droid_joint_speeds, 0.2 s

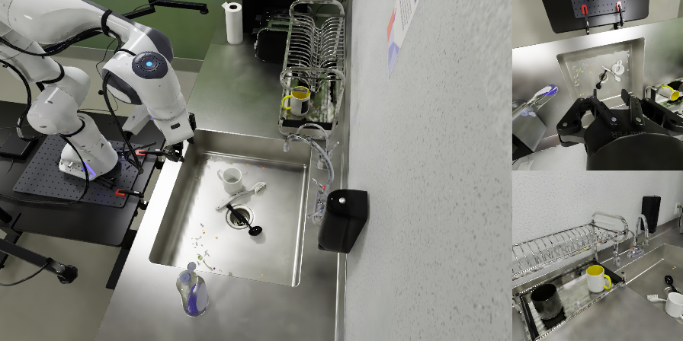R joints -4 -14 -16 -124 4 108 -9, 453 -139 396, 1 14 -99, 22 97 14, 60. Camera 751 -725 1194, -9 56 -82, 99 16 0

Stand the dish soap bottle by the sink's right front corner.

[-0.13, 0.09, 0.01, -0.04, -0.19, 0.31, 0.60, 0.32]
